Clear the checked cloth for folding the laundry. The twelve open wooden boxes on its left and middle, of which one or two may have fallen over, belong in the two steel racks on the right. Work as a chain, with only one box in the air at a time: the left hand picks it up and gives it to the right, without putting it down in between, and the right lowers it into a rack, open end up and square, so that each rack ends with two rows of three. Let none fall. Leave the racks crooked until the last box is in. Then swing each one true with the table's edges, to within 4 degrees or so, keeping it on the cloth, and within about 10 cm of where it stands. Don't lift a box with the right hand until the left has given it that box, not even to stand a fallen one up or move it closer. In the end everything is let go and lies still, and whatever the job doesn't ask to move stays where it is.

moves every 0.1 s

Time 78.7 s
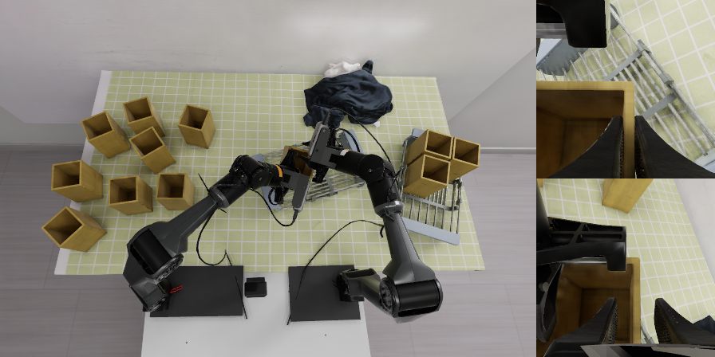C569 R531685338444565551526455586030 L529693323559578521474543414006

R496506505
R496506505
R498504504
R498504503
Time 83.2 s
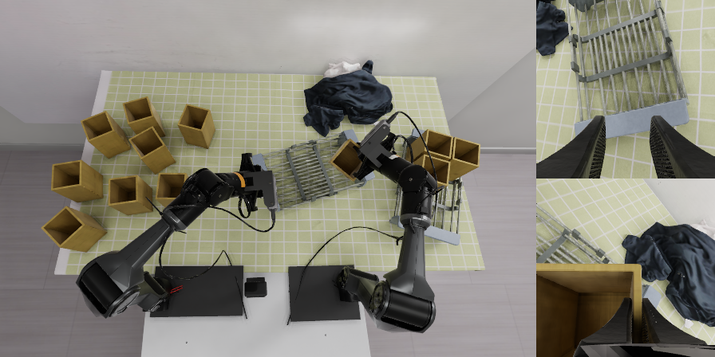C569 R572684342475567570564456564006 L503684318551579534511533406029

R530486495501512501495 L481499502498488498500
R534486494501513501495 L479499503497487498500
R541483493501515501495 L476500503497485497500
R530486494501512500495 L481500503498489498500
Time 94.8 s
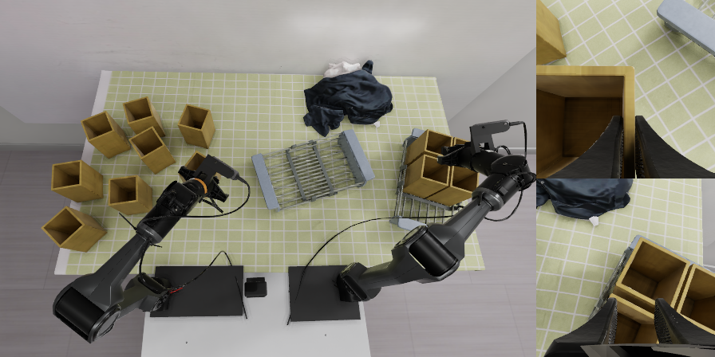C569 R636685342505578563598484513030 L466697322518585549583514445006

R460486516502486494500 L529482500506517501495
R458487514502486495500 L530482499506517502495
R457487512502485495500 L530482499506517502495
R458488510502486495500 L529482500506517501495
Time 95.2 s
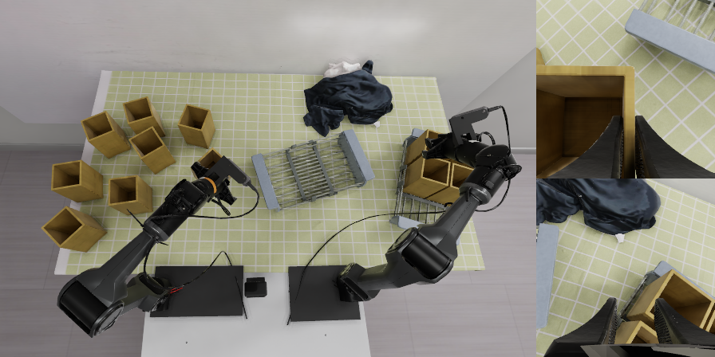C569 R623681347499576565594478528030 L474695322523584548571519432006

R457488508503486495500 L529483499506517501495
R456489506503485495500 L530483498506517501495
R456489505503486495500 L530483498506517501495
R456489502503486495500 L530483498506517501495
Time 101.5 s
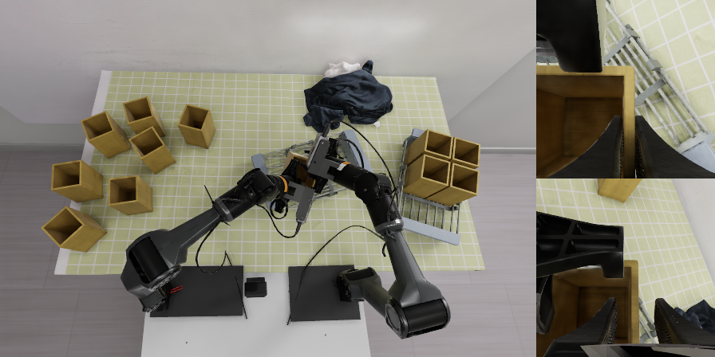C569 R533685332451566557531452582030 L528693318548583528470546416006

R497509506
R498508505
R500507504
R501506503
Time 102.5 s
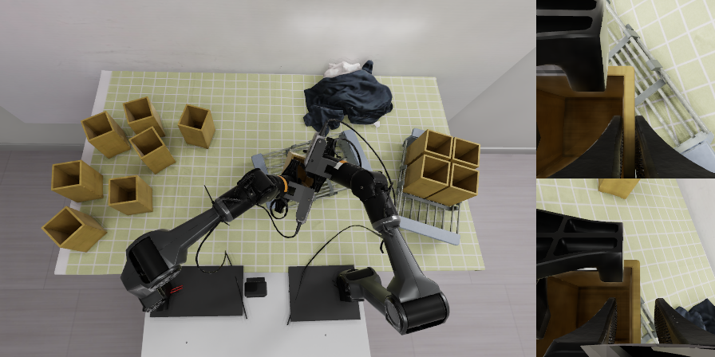C569 R532688334452567557531452582030 L528693318548583528470546416006

hold
hold
hold
R500500500501500500470
R500500500500500500470
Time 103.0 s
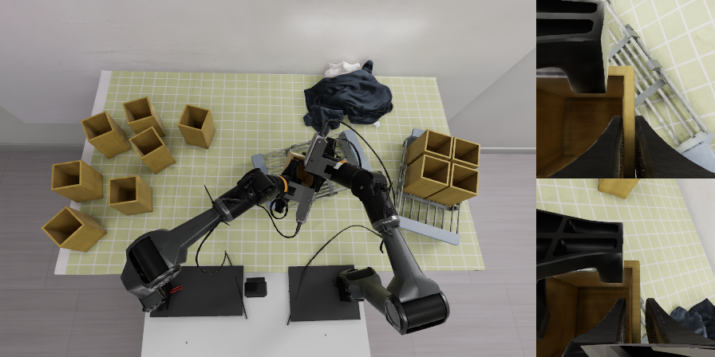C569 R532688334452567557531452582011 L528693318548583528470546416006

R500500500500500500486
R500499500501500500495
R500499500500500500495
R500499500500500500495
L500500500500500500525
L500500500500500500525
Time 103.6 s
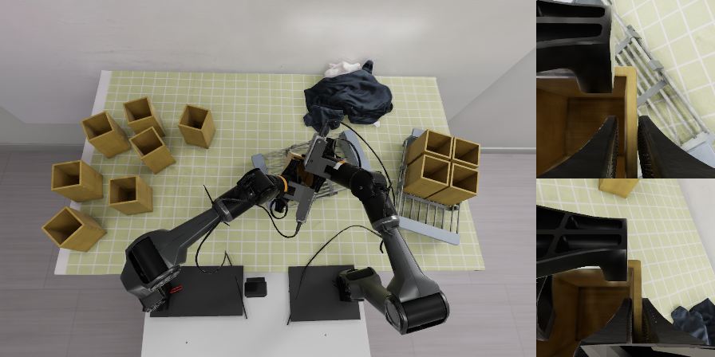C569 R532688334452568556530452583006 L528692318549582529470547417020

L500501500499500501517
R500496500 L499505500
R499496500 L498507499498500502500
R499496500 L498509499498499503500
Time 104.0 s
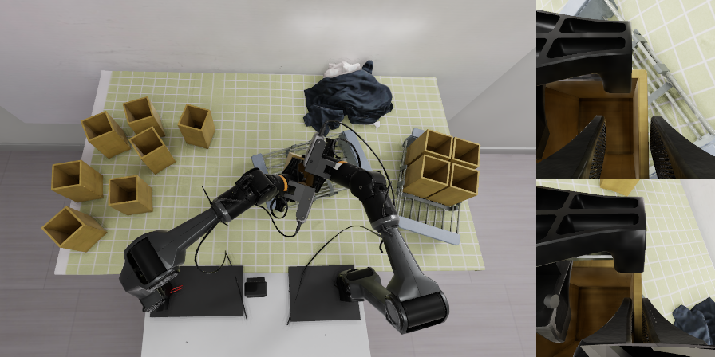C569 R532689333453568556530453583006 L529690318550581530470549418029

R499496500 L498509499498499503500
R505504503 L493501496498500502500
R510511506 L489490494
R523510508500505501495 L478481495499497500500
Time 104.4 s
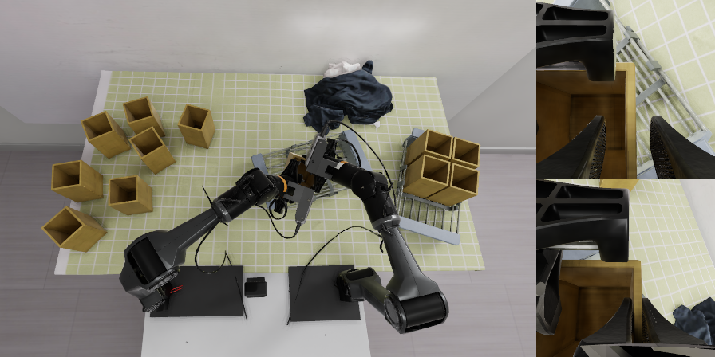C569 R534690334452568556531453583006 L527691316548583528469546417029

R535507510499511501495 L468473495499494499500
R529502508499511502495 L474478498499494498500
R531496504499512503495 L471487506498490497500
R535492500498514504495 L467494512496486497500
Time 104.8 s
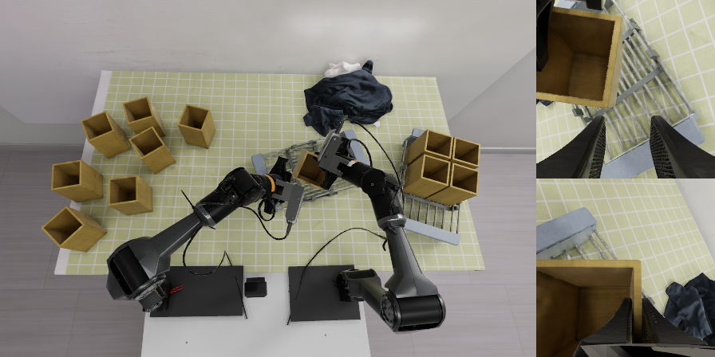C569 R544691337459568561541455579006 L518684316548582530477545414029

R535490498497515505495 L466496514496485497500
R537489494497516505495 L468495518496484496500
R540488492497517505495 L469496520496483495500
R535488492498514504495 L474497519496485495500
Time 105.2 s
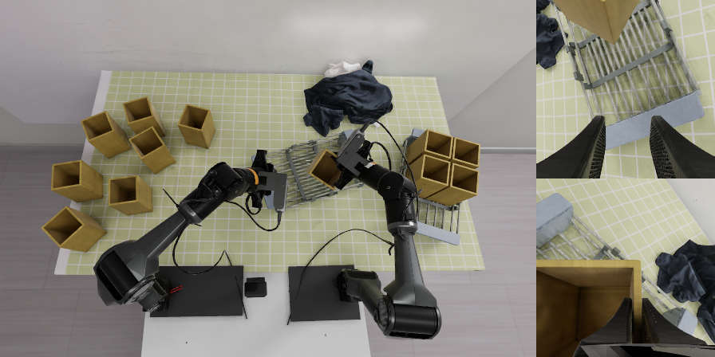C569 R556689336466569564558461572006 L507684321544583534493541409029

R536490490498515504495 L474498521496483495500
R538491488497516504495 L474498524496482495500
R532493489497514503495 L477498521497484495500
R534495487497515503495 L476499523497484495500
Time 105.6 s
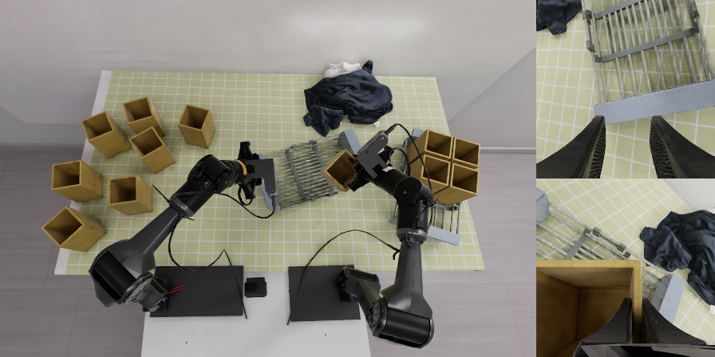C569 R568687333475570567571467562006 L499685327541584537511535407029

R537495486497517504495 L474500525497482495500
R532496487498515503495 L478499522497485495500
R533497486497515503495 L477501523497484495500
R535498484496517504495 L475502526496482495500
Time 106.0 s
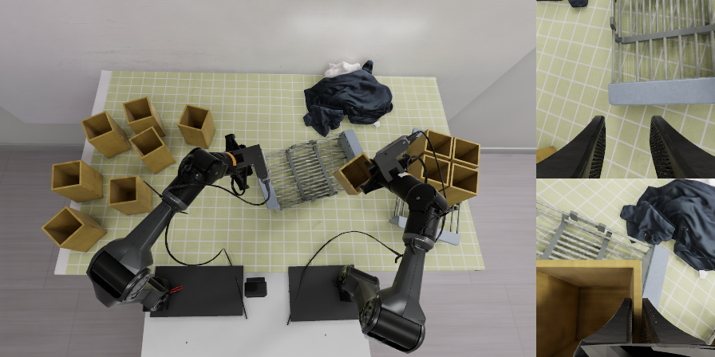C569 R579686329484572567582472550006 L491685333537584540529531409029

R530498486497514504495 L479503523497484495500
R532498485497515503495 L478505525497484495500
R535498483497516503495 L476504528497483495500
R529498485498514503495 L479503524497485495500
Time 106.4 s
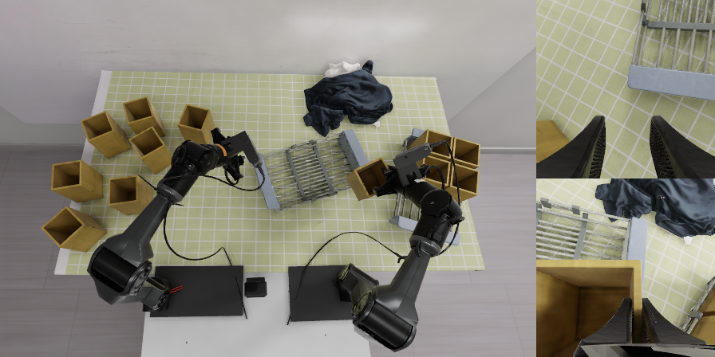C569 R590686324493575566591477535006 L483688340533584542546525415029

R531499484497515503495 L479503525497484495500
R534499483497517504495 L477502527497482494500
R530499485497515503495 L480501524498484495500
R532501484497515504495 L478502525498484495500
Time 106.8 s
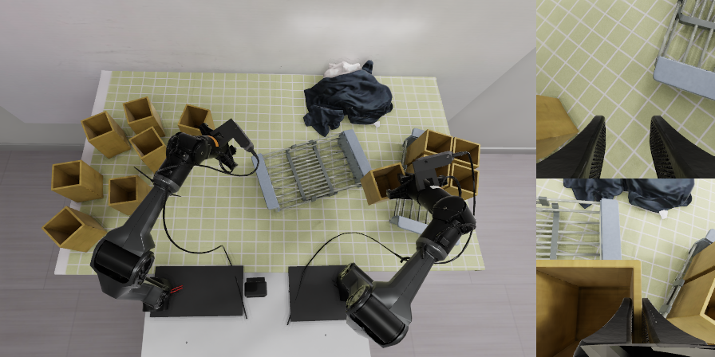C569 R600686319502576565596481519006 L476690346529585543562518424029

R535504483496516505495 L476503527498483495500
R532504485496514505495 L477503525498485496500
R534505485496515505495 L477504526498484496500
R536505484496516505495 L475504526498484496500
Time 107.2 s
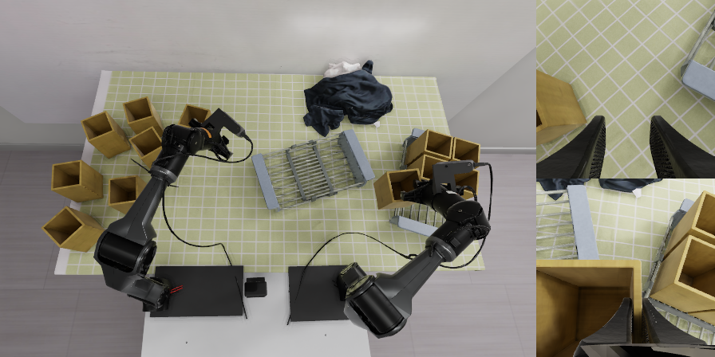C569 R611687315509579561599486503006 L469693353525586545575512435030

R534505485497515505495 L476504524498485496500
R537506486497514505495 L475505524498485496500
R539507487497514505495 L475505524498484496500
R540507487497515506495 L475506523497484497500
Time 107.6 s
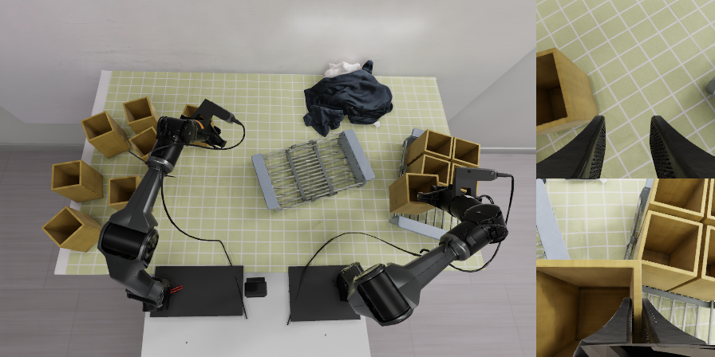C569 R623688311515581556599491487006 L462696360522586546586506449030

R542509490497514506495 L475507523497484497500
R540509493498512506495 L476507522498486497500
R535509495499509505495 L479507520498487498500
R529508496499508504495 L482505517499489498500
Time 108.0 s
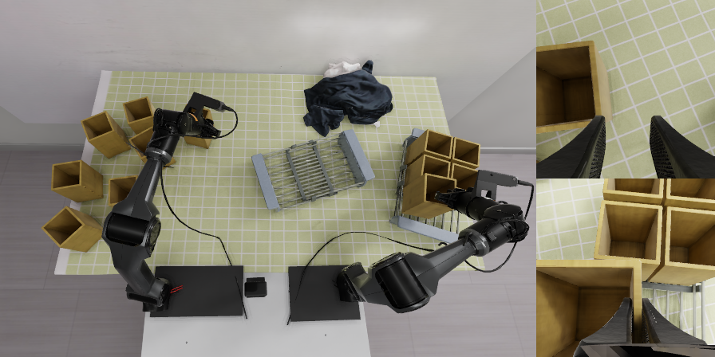C569 R635691309517584552597496475006 L456699366518587545593500462030

R520506498499505503495 L486502512500492499500
R516507499500504502495 L489504511500495499500
R513508499500503501495 L491504511500496500500
R512509499500503501495 L492505511500496500500
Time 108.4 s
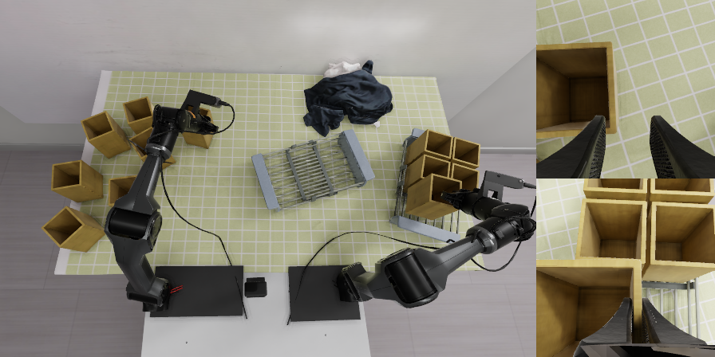C569 R639693309517585551596498471006 L454701369517588545595499468030

R511508500 L494504509501497500500
R510507500 L494504508501497500500
R510507500500502501495 L493503509501497500500
R510507500 L493502510502497500500
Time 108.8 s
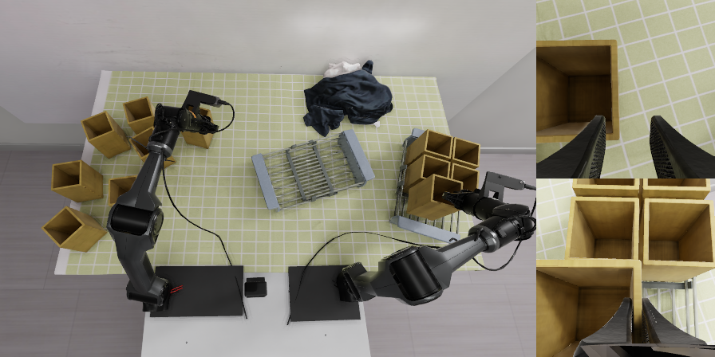C569 R642696310516585550595499470006 L453704370516589543595497470030

R509506500 L493501510502497500500
R507503500 L494499509503498500500
R505501500 L495496507503498501500
R504500500 L496495506503499501500
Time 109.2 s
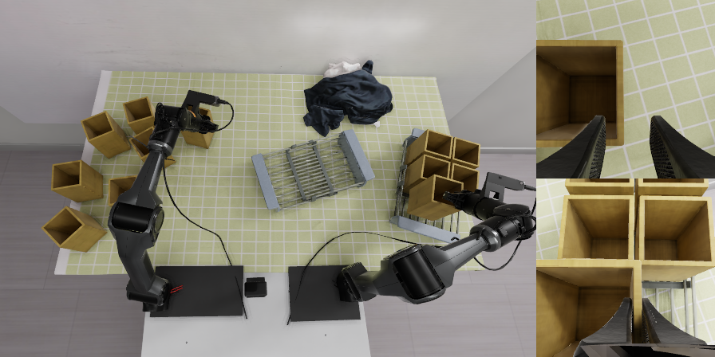C569 R643697310516585549595500469006 L452705371516589543596497472030

R503500500 L496495506503499501500
R503500500 L496496505
R503499500 L496496505
R502499500 L497496504
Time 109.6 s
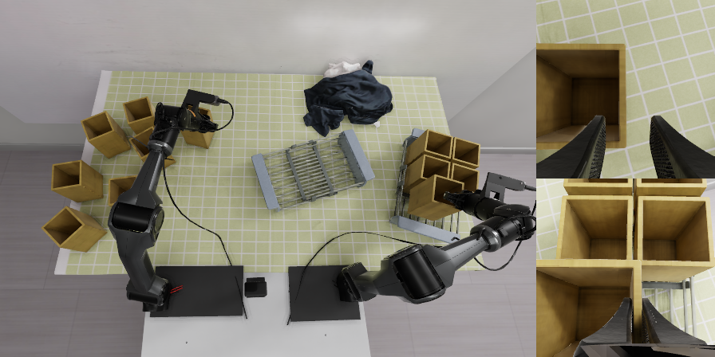C569 R643697310517585550595500469006 L452705372515588544596498472030

R501499500 L498497503
R501500500 L498498502
hold
hold
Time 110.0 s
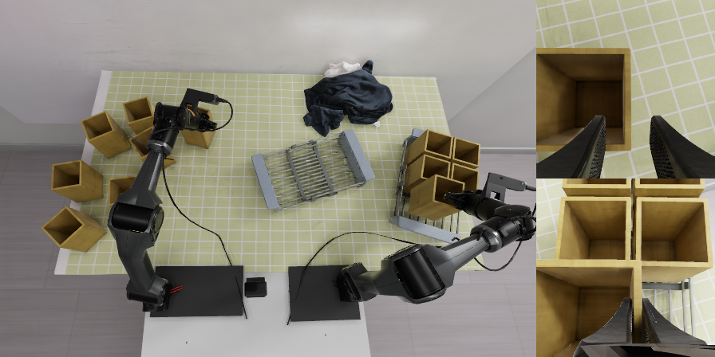C569 R644697310517585550595500468006 L451705373514588545596499472030

hold
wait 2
R499502500500501500495 L502508505
R498504500 L504516510501499500500
R497507500 L505524514
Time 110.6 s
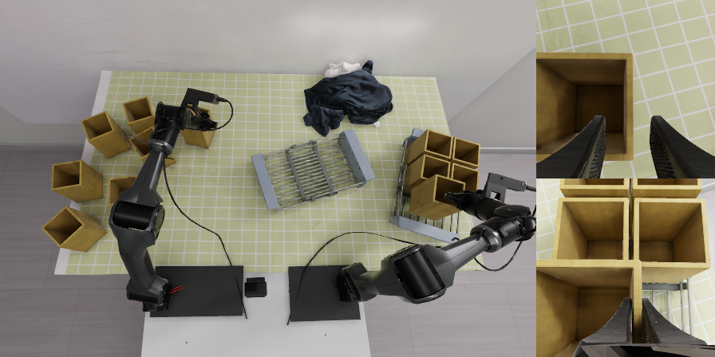C569 R644697310518585550595499468006 L451706374514588546596499473030

R496509500 L505529515
R495510500 L505526512
R495510501 L506522509
R494514502 L505514506
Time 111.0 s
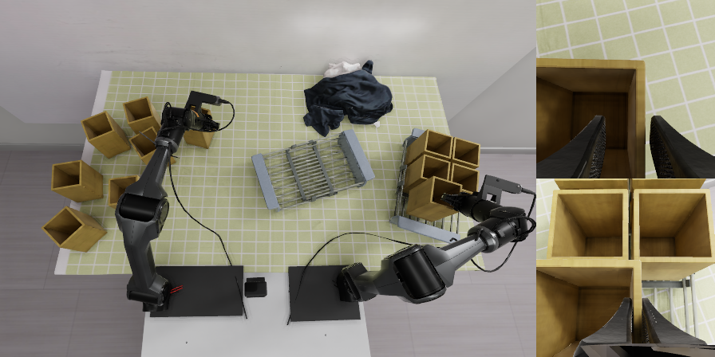C569 R644701309518585550594500467006 L452715379513588546597499474030

R492518503 L505508505
R493521502 L505504502
R493519502 L504502501
R495515502 L504501500
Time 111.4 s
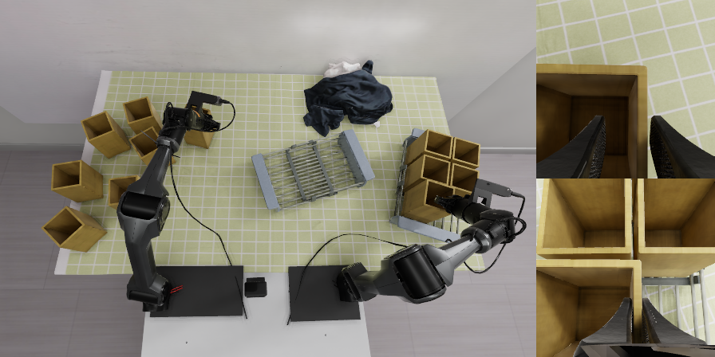C569 R643708309518585550594500466006 L452717380513588546597499474030

R496512502 L504501499
R496511502 L504501499
R495511502 L504501499
R495511502 L503501499
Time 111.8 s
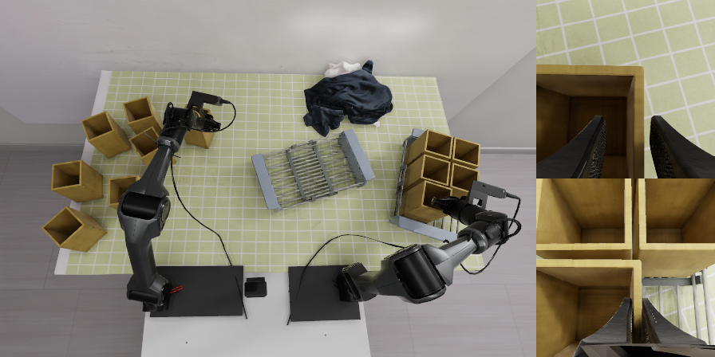C569 R643711310519584550594499466006 L452717380514588546596499474030

R495510502 L502501499
R495510501
R495511501
R495509501
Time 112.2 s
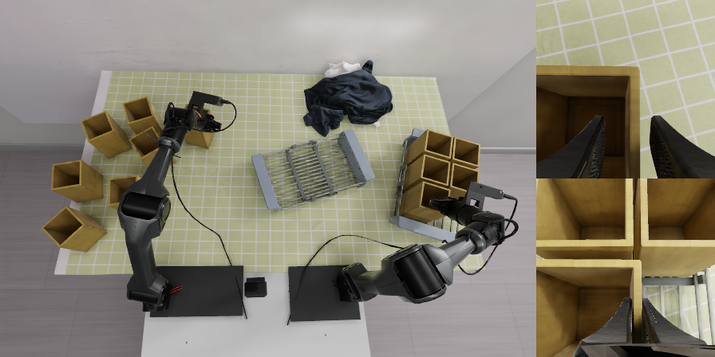C569 R643713310519584550594499467006 L453717380514588546596499473030

R495507502
R495505502
R495504501
R495504501
R495504501
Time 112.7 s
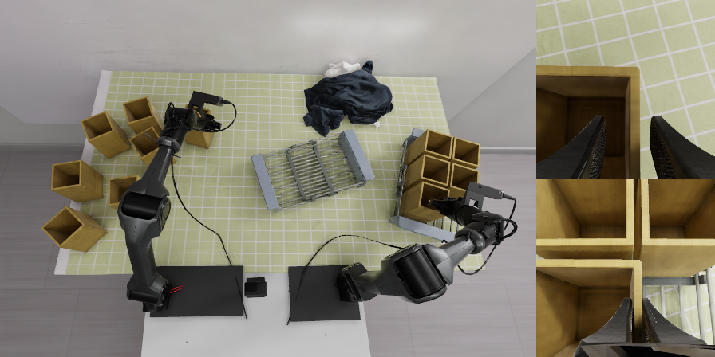C569 R643713310519584550594499467006 L453717380514587546596499474030

R496504501
R497503501
R498501500
hold
hold
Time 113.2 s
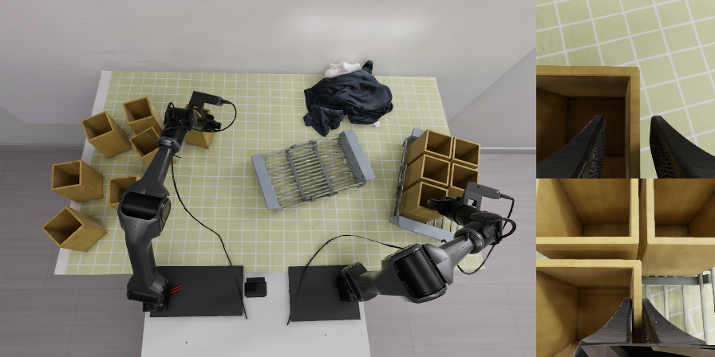C569 R642714310518585550594499467006 L453717380514587546596499474030

R499500500500500500525 L500500500500500500471
R499501500500500500525 L500500500500500500471
R499501500500500500517 L500500500500500500485
L500500500500500500495
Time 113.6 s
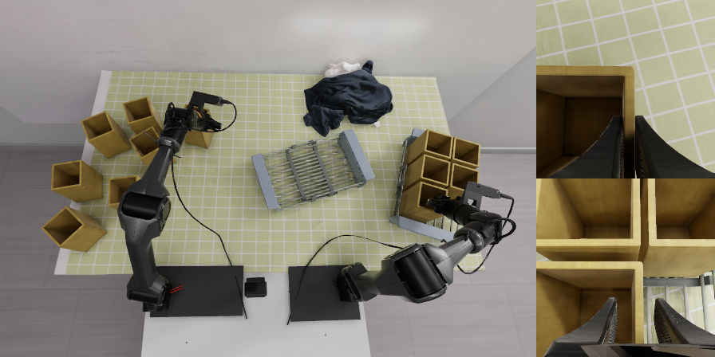C569 R642714310518584551594500467030 L453717380514587547596499474006

L499500500500500500495
L499500500500500500495
hold
R499492494 L500492500
R497484489 L500485500
R491471485500499500500 L502472496500502500495
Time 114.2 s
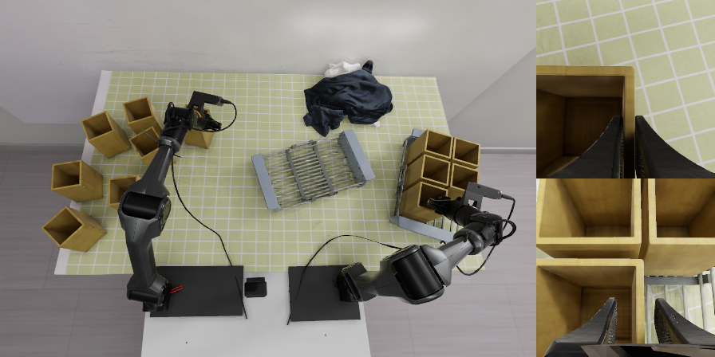C569 R641712310518584551594499467030 L453717380514588546596499474006

R488460482500497500500 L505460493501504501495
R481461495500493499500 L511458489504507501495
R476467509500488497500 L516459486506510502495
R474472519500486496500 L520461484507513502495
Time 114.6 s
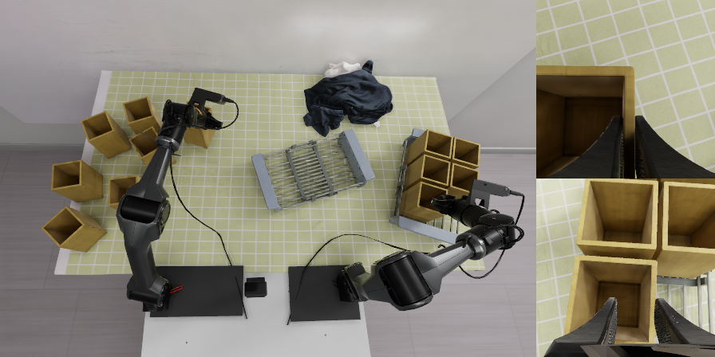C569 R637701308516583553596498473030 L455709377515589544595500469006

R481481515500489497500 L515471487506510502495
R480484518501489497500 L515476485505510502495
R478484522501487497500 L518477483505511502495
R475482526501485496500 L520476482506513502495
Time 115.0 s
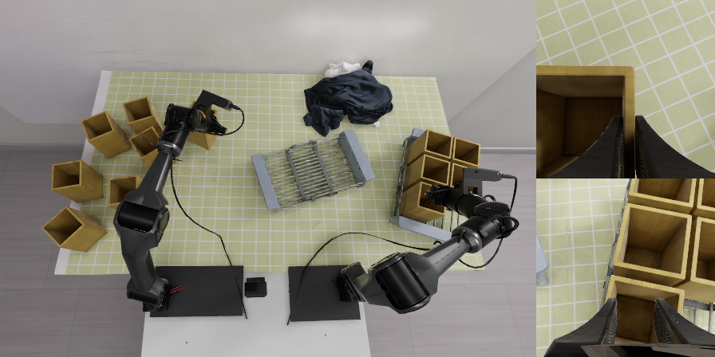C569 R629695315511582556599494488030 L460704371517588544590504456006

R471481527502483495500 L523474481507514502495
R470482527502483495500 L523474481507514502495
R471483525502483496500 L522474483507514501495
R469483525502483496500 L523475483508514501495
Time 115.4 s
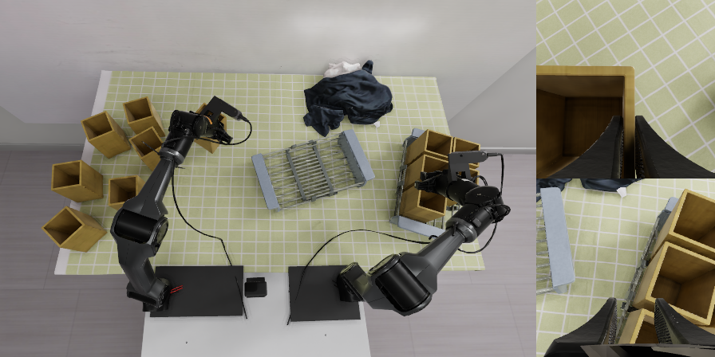C569 R620690324505580560599489506030 L467700365521588544582509443006

R467484525502483496500 L524475481508514501495
R469485524502484496500 L523477482508513501495
R468486522503483496500 L523477482508514501495
R466486521503482496500 L523477482508514501495
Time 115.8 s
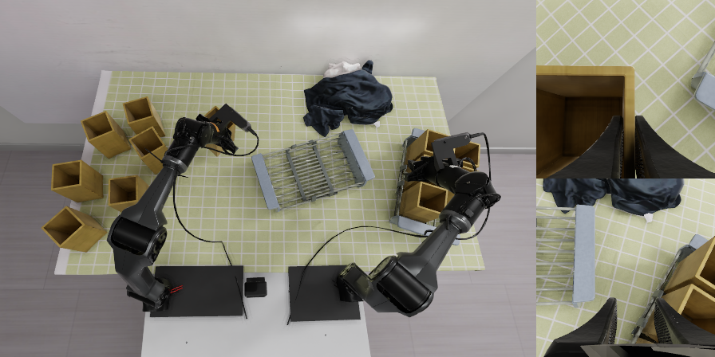C569 R609685332498578562596484524030 L474698358524587543572514432006

R467488519502484497500 L521478483507513501495
R465488518502483497500 L522478482507514500495
R463488517503483496500 L523478481508514500495
R465490515502484497500 L522480481507513500495
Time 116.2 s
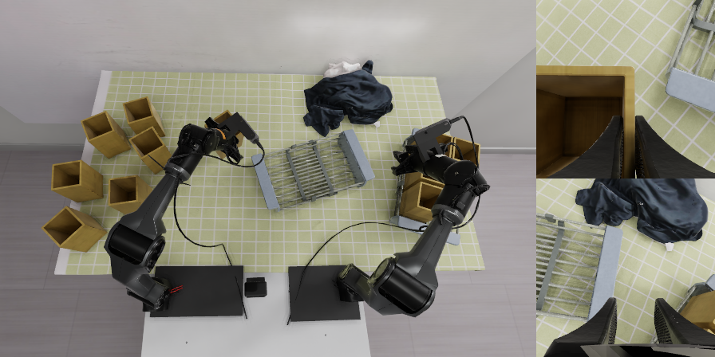C569 R598681337489576564589478541030 L480695352528586542561518423006

R463491512502484497500 L523480481508513500495
R461490511503483497500 L523480481508514501495
R462491509503484497500 L522481482508514500495
R460490506503483497500 L522482482507514500495
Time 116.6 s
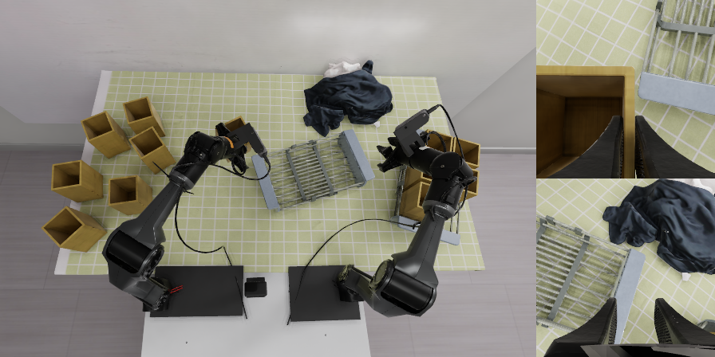C569 R586679341480575563579474555030 L487693346531586541548523415006

R458489504504483496500 L522483481507514500495
R460489502504484496500 L521483481507513500495
R459489499504484497500 L522484480507513500495
R458489497504483497500 L522484480508514500495
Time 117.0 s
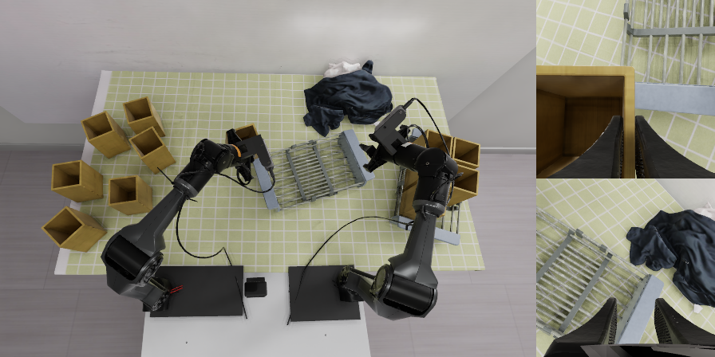C569 R573677341472574561567469568030 L493693340535586538534527410006

R459489496504484497500 L521484481508513499495
R458490492504483497500 L521485481508514499495
R458491489504483498500 L521485481507514499495
R460492488504483498500 L521485481507513499495
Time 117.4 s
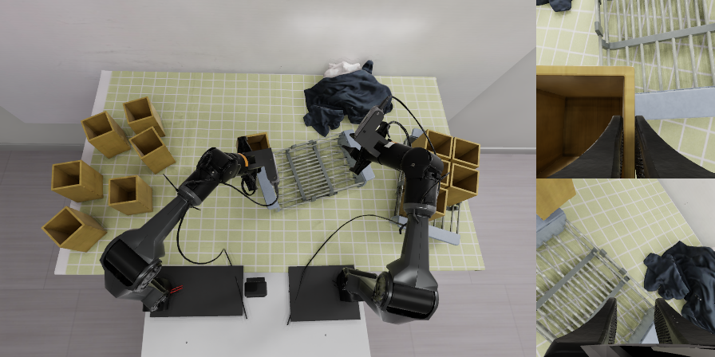C569 R559675340463572559552464577030 L500693333538585536519531407006

R459494485503483498500 L522485480507513499495
R458497482503483498500 L522486479507514499495
R460498481502484498500 L521486480507513499495
R461500481502484499500 L521487481507513499495
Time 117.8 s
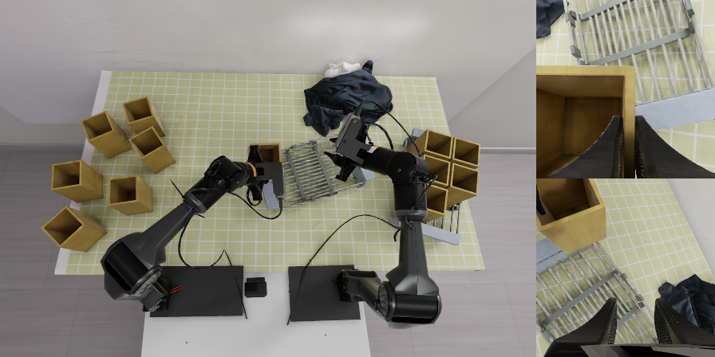C569 R546673334453570554536460584030 L506693326541585533504534406006

R464500482502485499500 L520487482507512498495
R469502484502487499500 L517486484507511498495
R474501487502489500500 L514486488506509498495
R483500492502493500500 L510485493505506497495
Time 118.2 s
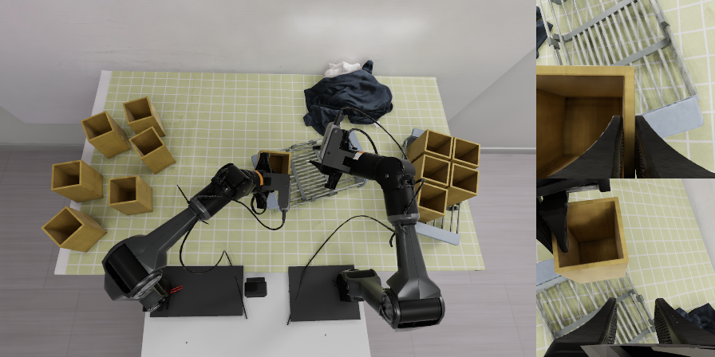C569 R536674329447570548523458588030 L511693321543585530493537407006

R486501496502495500500 L509485494505505497495
R488503499502497500500 L509485494505505497495
R489504500501497500500 L509486494505505497495
R491504500 L508486495505505497495
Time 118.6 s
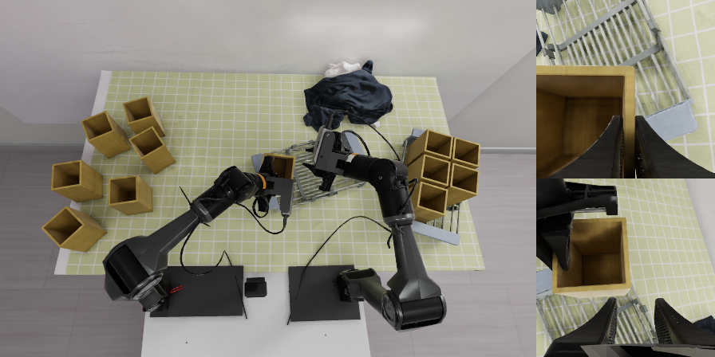C569 R532675328444569546519457588030 L513694319543585529488538408006

R492504501501498500500 L508486496505504497495
R492505501 L507485497504504497495
R492505501501498500500 L507485497504504497495
R493505501 L507485497504504497495
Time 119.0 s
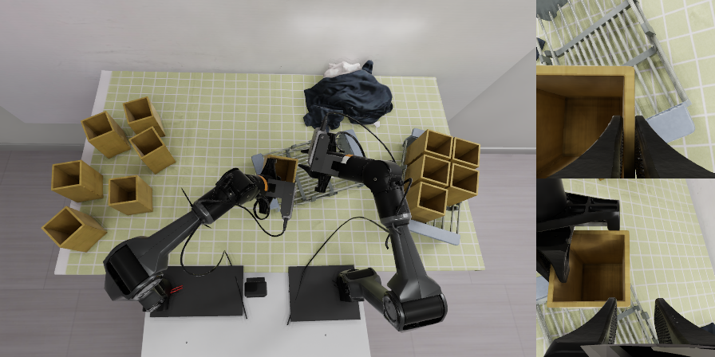C569 R529676328443569546518456588030 L514694317544585528484538409006

R496504502 L506485498504503496495
R498502502 L505485499504502496495
R499501502 L505485500503501496495
R499501502 L504485500503501496495
R500501502 L504485501503500496495
R500502502 L504485501503500496495
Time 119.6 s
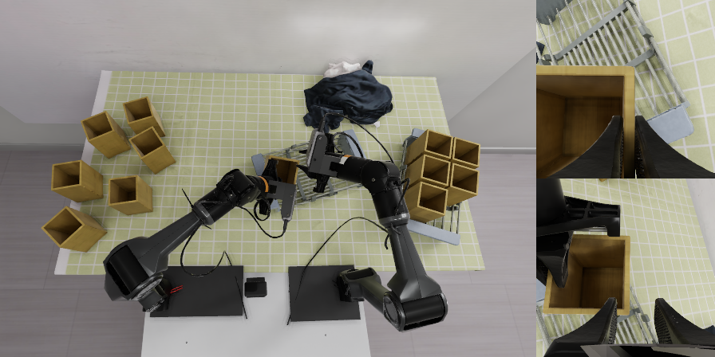C569 R528677328443568546517456588030 L515693317544585528483539410006

R500501502 L504486501503500496495
R500501502 L503489502502500497495
L502492501
L501496501
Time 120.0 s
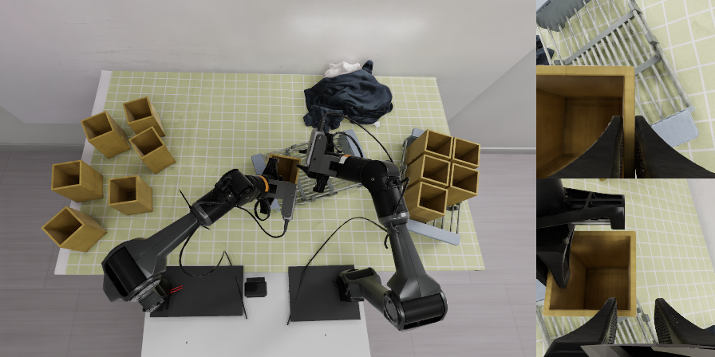C569 R528677328443569545517456588030 L516690317547583530484542411006

hold
hold
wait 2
R491503504
R481506507
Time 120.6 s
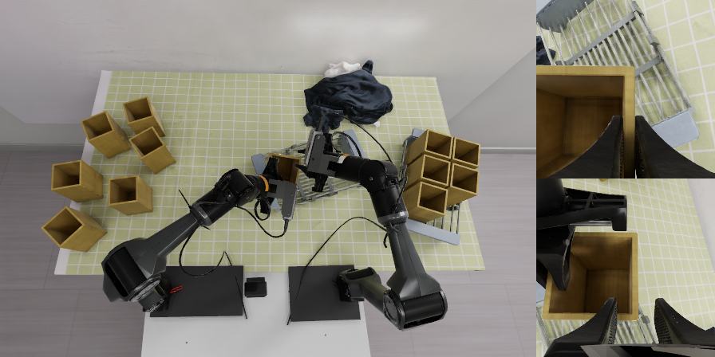C569 R528677328443569545517456588030 L516690317547583530484542411006

R484505506
R487507508
R488509508
R488510508
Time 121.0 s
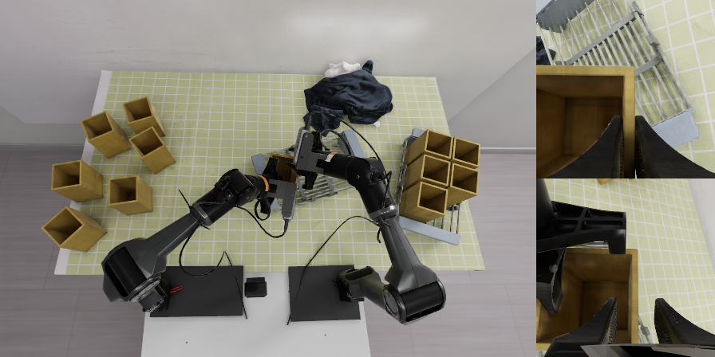C569 R521680331443568545516455588030 L516690317547583530484542411006

R490509507
R492510505
R494509503
R495509503
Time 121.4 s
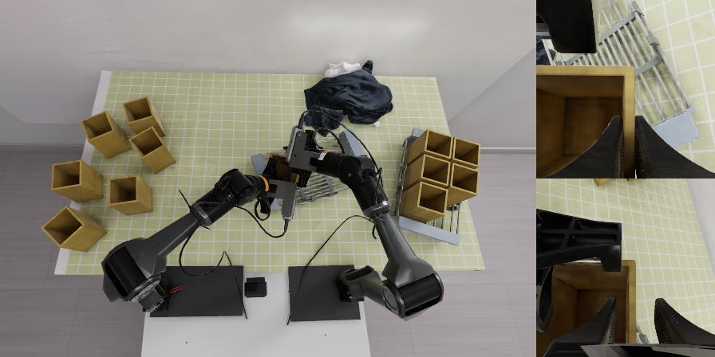C569 R518682333443568546516455588030 L516690317547583530484542411006

R495509503
R496508502
R497508501
R497507501
